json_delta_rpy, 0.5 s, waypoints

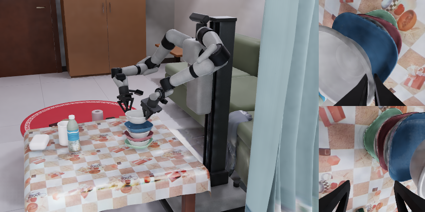R 403 -52 168, -3 41 -91, -10 90 41, 59. L 347 121 181, 21 -36 -91, -44 79 -42, 8. Camera 881 1759 873, -33 -88 -34, -94 35 0

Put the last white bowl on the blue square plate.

{"right": {"position": {"x": 0.9, "y": 0.8, "z": -0.3}, "rotation": {"roll": 0.2, "pitch": 0.3, "yaw": -0.1}, "grip": 0.67}, "left": {"position": {"x": -0.2, "y": -1.2, "z": -11.7}, "rotation": {"roll": -0.1, "pitch": 0.2, "yaw": 0.4}, "grip": 0.00}}
